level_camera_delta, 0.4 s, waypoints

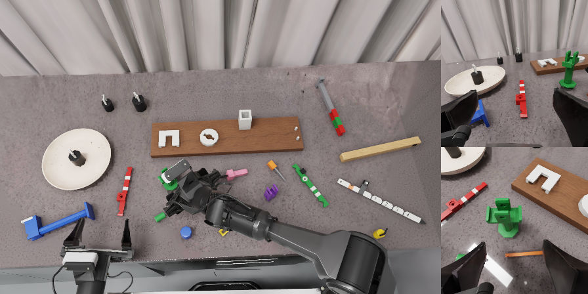R -101 773 279, -45 74 50, 76 2 65, 72. L -286 767 175, -1 12 99, 99 12 -1, 100. Camera 852, 0 89 45, 100 0 0

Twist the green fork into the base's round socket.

R489473505505502501499 L500500500
